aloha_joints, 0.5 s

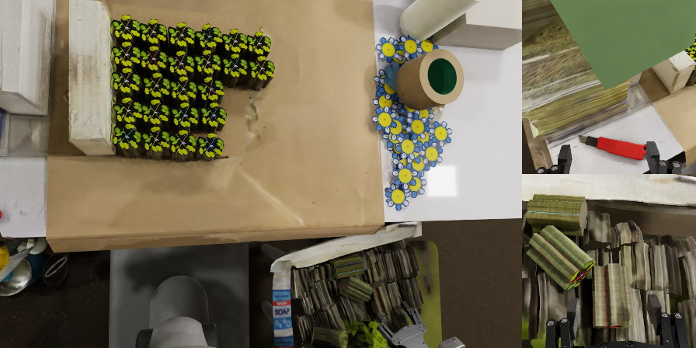R joints -68 13 54 -85 25 -20 67, 16 -495 -102, 74 22 -64, 28 -96 0, 63. L joints 71 46 -106 -123 -58 57 -64, 259 414 284, 74 -34 -58, -41 -91 2, 71. Camera 293 -13 699, 7 -21 -98, -3 -98 21
[1.237, 0.798, -1.856, -2.143, -1.012, 0.996, -1.113, 1.00, -1.186, 0.220, 0.939, -1.491, 0.444, -0.355, 1.177, 0.90]

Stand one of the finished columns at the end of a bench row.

[1.237, 0.798, -1.856, -2.143, -1.012, 0.996, -1.113, 1.00, -1.155, 0.259, 0.899, -1.451, 0.431, -0.337, 1.170, 0.88]
